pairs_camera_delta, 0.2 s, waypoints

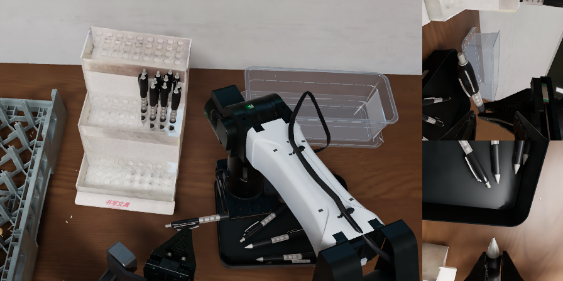R 44 120 803, -6 60 80, 20 79 -58, 9. L -40 154 743, 28 -68 68, 8 -69 -72, 28. Camera 879, 9 -54 -84

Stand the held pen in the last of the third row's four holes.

R: position x=-10 y=-15 z=-20 rotation rx=+3.0 ry=+1.1 rz=+5.0 grip=-9 | L: position x=+0 y=+0 z=+0 grip=-1
